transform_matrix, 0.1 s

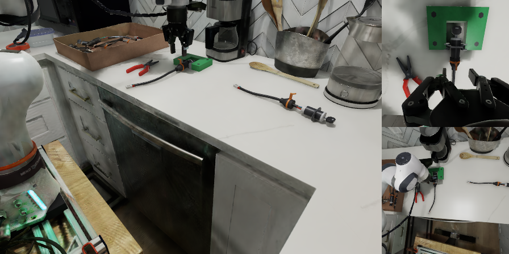R 627 133 80, 0 0 -100, 16 -99 0, 50. Camera 37 -607 392, 54 61 -58, 75 -67 -2
matrix: 0.988 0.155 -0.005 0.627 0.155 -0.988 -0.004 0.133 -0.005 0.003 -1.000 0.080; gripper: 0.050

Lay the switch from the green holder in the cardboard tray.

matrix: 0.988 0.158 -0.003 0.635 0.158 -0.988 0.000 0.134 -0.003 0.000 -1.000 0.061; gripper: 0.051
